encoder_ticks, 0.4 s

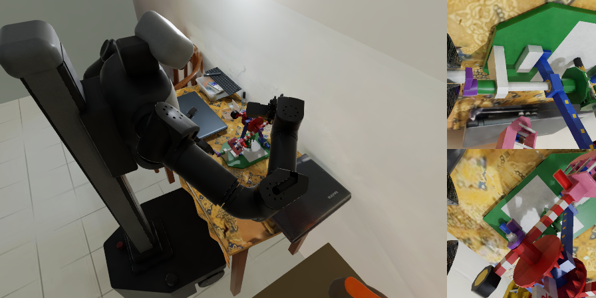R joints -61 -57 60 -115 14 0 72, 473 -124 215, 26 37 -89, 56 69 45, 37. L joints 38 40 -17 -129 86 18 6, 247 30 52, 54 -72 -44, 3 -50 86, 15. Camera -62 -707 959, 30 60 -74, 89 -45 0
1354,1400,2730,737,2205,2052,2865,37,2479,2502,1859,580,3021,2254,2118,15

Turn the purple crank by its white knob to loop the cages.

1354,1400,2730,737,2205,2052,2865,38,2482,2505,1861,545,3032,2257,2151,12
